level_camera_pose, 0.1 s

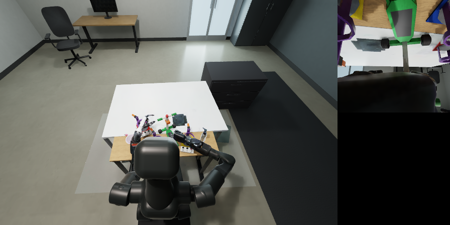R 54 994 587, -20 58 79, -97 -1 -24, 52, tips -55 86 167, -60 155 180, -50 91 113, -69 94 108, -86 95 101. L -127 900 657, 93 21 29, -16 -48 86, 44, tips -5 113 152, -4 179 160, 16 107 102, 27 112 103, 43 113 105. Camera 1141, 0 78 63, 100 0 0
R514748397480558579403499476052t500500500i500500500m500500500r500500500l500500500 L468725414593521529484452586044t500500500i500500500m500500500r500500500l500500500

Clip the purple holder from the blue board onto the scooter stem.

R504749396474558577405499469058t500501500 L468725414594521529484452586050t500501500i500499500
